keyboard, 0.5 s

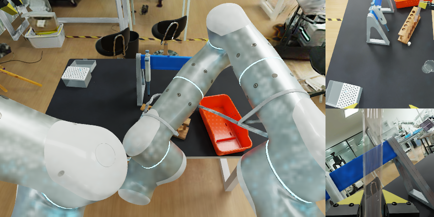R 16 621 539, 24 1 97, 83 51 -21, 19. L -457 299 651, 30 95 11, 10 8 -99, 47. Camera 839, 1 77 63, 100 -1 0

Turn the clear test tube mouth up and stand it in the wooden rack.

R> r1 i13 e1 j55 x19 L> x1
